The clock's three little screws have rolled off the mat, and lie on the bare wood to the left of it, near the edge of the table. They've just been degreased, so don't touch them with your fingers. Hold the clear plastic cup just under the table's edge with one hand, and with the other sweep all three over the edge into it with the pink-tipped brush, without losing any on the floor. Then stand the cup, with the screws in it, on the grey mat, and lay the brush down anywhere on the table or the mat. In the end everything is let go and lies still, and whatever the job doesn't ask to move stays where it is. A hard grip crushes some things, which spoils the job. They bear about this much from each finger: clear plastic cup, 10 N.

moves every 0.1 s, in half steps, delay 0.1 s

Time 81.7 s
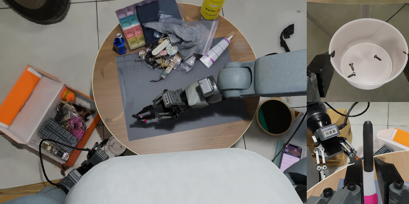C577 R488705284410536474472500596014e617614294 L470747267555557561574500433064e373638196

R510496511502502498490
R509498509501502496490
R507498507
R505498507502502498490
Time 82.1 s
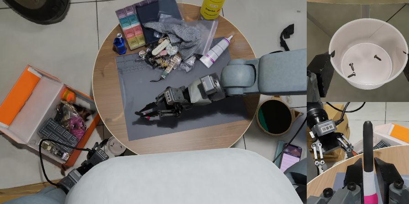C577 R490705286411539475473500596014e619612293 L470747267555557561574500433064e373638196

R507500507
R507498507501502496490
R507498507
R505496507
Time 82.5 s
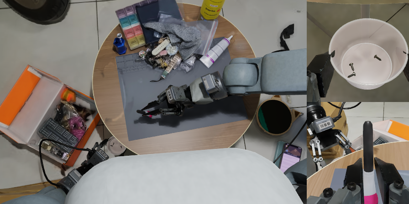C577 R491705287412541476474499597014e620610292 L470747267555557561574500433064e373638196

R505500507500502498490
R507500509
R507498509501502496490
R505498507
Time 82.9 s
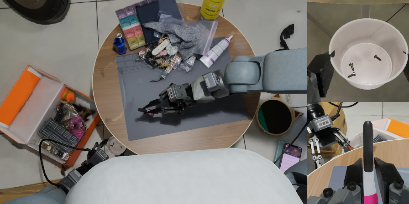C577 R493705288412543477474499597014e621609291 L470747267555557561574500433064e373638196

R505496507e509500491
R505498505e509504491
R501500506
hold
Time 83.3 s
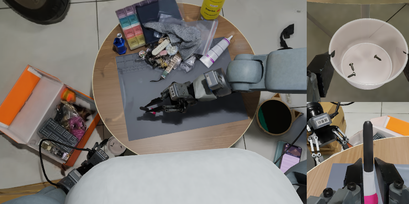C577 R494705289413544478475499597014e622609289 L470747267555557561574500433064e373637196

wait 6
R505502503501504492490 L493500491
R511504507502506486490 L485500482
R513498506504506485490 L478504475
R515500506504508485490 L476506473
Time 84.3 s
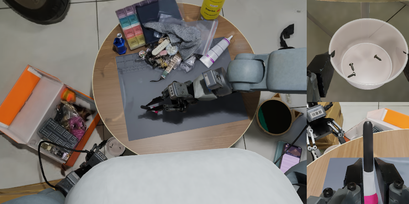C577 R495706291415550481478500597014e623607288 L469747266555556562574500433064e373636196

R510500503501506492490 L481506480
R508500501501504492490 L486494484
R513504506502506486490 L488482488
R513500506502506486490 L492476485
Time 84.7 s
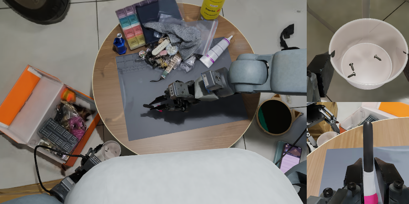C577 R498707292419557485482500598014e624604286 L466746262555556562574500433064e371632198

R513502506502506488490 L492474487
R511502505503506490490 L492478489
R508502503501504490490 L497478494
R508502501501504490490 L499474496
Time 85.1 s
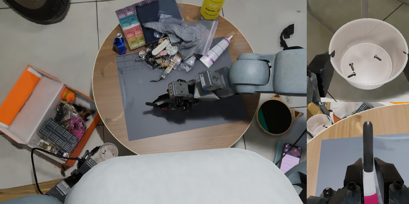C577 R500708294424565489486500599014e625601285 L464741261555557561574500433064e369626202

R508502503501504490490 L500470498
R508502501501504490490 L500470498
R508504503501502490490 L502470498
R508504501501502490490 L502470498
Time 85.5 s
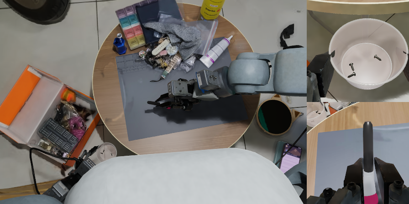C577 R502709295429570492489500599014e624599285 L464735261555556562574500433064e368621207

R506504501501502492490 L502476498
R504502499501502492490 L502476498
R506504501501504490490 L502472498
R506504503501502490490 L504470497
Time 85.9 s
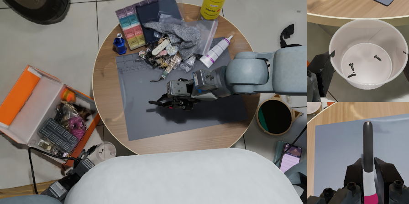C577 R504710295434575494491500600014e623597286 L464730261555556562574500433064e367616213

R506502503501502490490 L504472497
R505502505503502490490 L502472500500502500500
R505502503503502490490 L502472500
R504502501501502492490 L502476498
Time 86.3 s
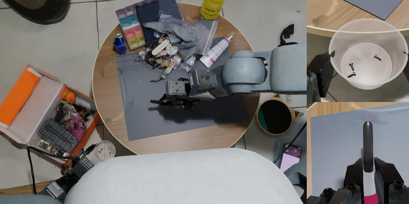C577 R506711296440580495493500600014e621595287 L464724261555556562574501433064e366611219

R504502501501502492490 L511484505498504500500
R505504503501502490490 L516490514498508500500
R504504501501502490490 L517488524500510502500
R505504503501502490490e487496510 L514488526502508502500
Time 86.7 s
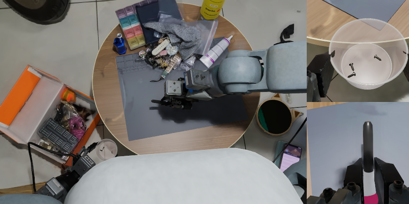C577 R507712297446584497495501600014e619593289 L467721263557557559572499431064e366608223

R505504503500502488490 L516488526502508500500
R505504503500502488490 L515492524500508502500
R502502500501500494490 L510494517502506502500
R502502502501500494490 L510496517502506500500e501500508
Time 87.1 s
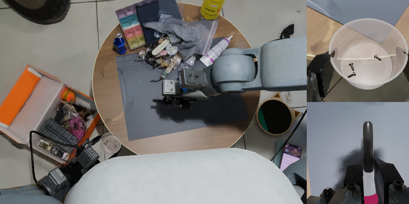C577 R508714297452588497496501600014e616592292 L470719267560557556569500427064e367607224

R504504501501502490490e470476516 L513502520500508502500e500504502
R505504503501502490490e462468519 L513504524500510502500
R509508505503502490490 L516502526500508500500
R509508505500502488490 L514502528502508502500
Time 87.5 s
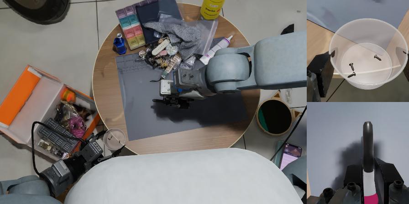C577 R509715298458591498498501600014e611588295 L473719271563556553564499424064e366608223

R508506501500502488490e458470518 L514502528502508502500
R503504506501502492490e456464516 L510502525500506502500
R509506505501500490490 L508502527502506502500
R511508505500502488490 L512502527502508502500
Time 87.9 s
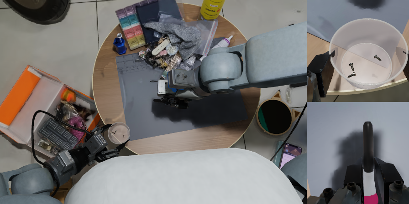C577 R510716298465593499499501600014e603583298 L477719275566556549560499420064e366612218

R509506507503502490490 L512504529500506502500
R505506505503502490490e445464514 L512502531500506502500
R505508503500502488490e431456516 L512502531502508502500
R511508509500500488490 L511502533502508502500
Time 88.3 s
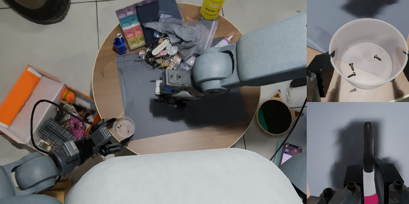C577 R511718298472596499501501600014e596580301 L481719279569557545555499417064e367619210

R511506509501502490490 L508502527
R509506505501502490490e448470505 L508500527502504502500
R505506505501502490490e436464505 L511502525500508500500
R512506511502502488490 L512504529500508502500
